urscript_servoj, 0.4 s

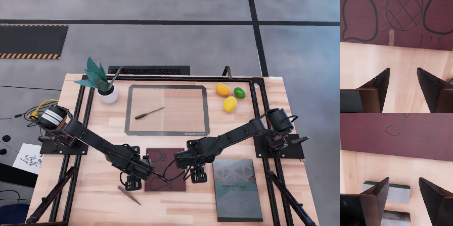R joints 17 113 78 -49 1 10, -104 -98 43, 0 9 -100, 99 11 1, 43. L joints -25 105 68 -48 -2 -31, -137 156 43, 1 -8 -100, -99 -11 0, 41. Camera -311 10 1001, 43 0 -90, 2 -100 1
servoj([0.2915, 1.9809, 1.3639, -0.8630, 0.0231, 0.1718]) # right
rq_move(117) # right
servoj([-0.4284, 1.8305, 1.1795, -0.8442, -0.0335, -0.5473]) # left
rq_move(123) # left

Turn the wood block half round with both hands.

servoj([0.0939, 2.0554, 1.4559, -0.8827, -0.0376, -0.5578]) # right
rq_move(119) # right
servoj([-0.5540, 2.0608, 1.4907, -0.9587, -0.0681, -1.2211]) # left
rq_move(126) # left
